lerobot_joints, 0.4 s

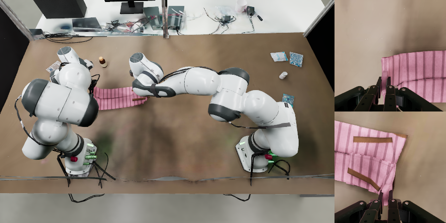R joints 79 47 -23 -77 17 120 35, 340 122 104, 2 -3 -100, 33 -95 3, 12. L joints 68 -39 -81 -154 -54 131 28, 385 503 107, 0 2 -100, 7 -100 -2, 12. Camera -267 -25 1099, 43 1 -90, -1 -100 -2
{"right_j1.pos": 79.1, "right_j2.pos": 47.4, "right_j3.pos": -22.6, "right_j4.pos": -76.7, "right_j5.pos": 16.8, "right_j6.pos": 119.5, "right_j7.pos": 34.5, "right_grip.pos": 13, "left_j1.pos": 67.6, "left_j2.pos": -39.1, "left_j3.pos": -80.6, "left_j4.pos": -154.3, "left_j5.pos": -53.9, "left_j6.pos": 131.4, "left_j7.pos": 28.1, "left_grip.pos": 13}

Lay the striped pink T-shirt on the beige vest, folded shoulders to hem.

{"right_j1.pos": 79.2, "right_j2.pos": 44.3, "right_j3.pos": -23.1, "right_j4.pos": -79.4, "right_j5.pos": 16.7, "right_j6.pos": 119.5, "right_j7.pos": 33.5, "right_grip.pos": 0, "left_j1.pos": 65.2, "left_j2.pos": -40.8, "left_j3.pos": -77.6, "left_j4.pos": -153.0, "left_j5.pos": -52.9, "left_j6.pos": 127.7, "left_j7.pos": 26.3, "left_grip.pos": 0}
